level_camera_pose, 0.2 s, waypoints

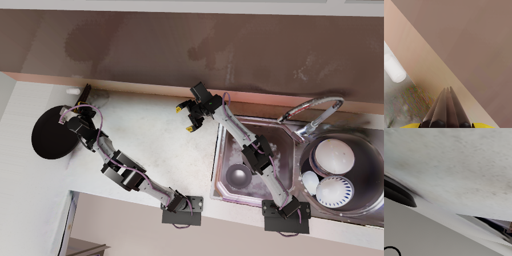R -201 1017 372, -76 64 -11, 44 39 -81, 79. L -676 937 433, -54 17 82, 70 -45 56, 26. Camera 1373, -15 94 31, 99 16 0
R450754343424564489544539419079 L331734358446517582570455556026

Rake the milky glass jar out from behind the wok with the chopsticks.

R450754343424564489544539419081 L318733360435508575567459562000
